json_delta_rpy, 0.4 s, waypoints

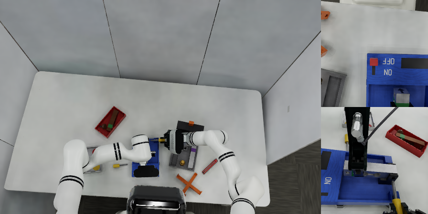R 391 -19 59, 14 63 -77, 97 7 24, 14. L 315 59 62, 12 1 -99, -6 100 0, 22. Camera 53 -22 1323, 37 2 -93, 6 -100 0

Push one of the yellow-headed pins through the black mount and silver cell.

{"right": {"position": {"x": 1.5, "y": 6.3, "z": 0.4}, "rotation": {"roll": 0.1, "pitch": 0.0, "yaw": 0.0}, "grip": 0.00}, "left": {"position": {"x": 0.1, "y": 0.3, "z": 0.4}, "rotation": {"roll": -0.2, "pitch": 0.7, "yaw": -0.3}, "grip": 0.27}}
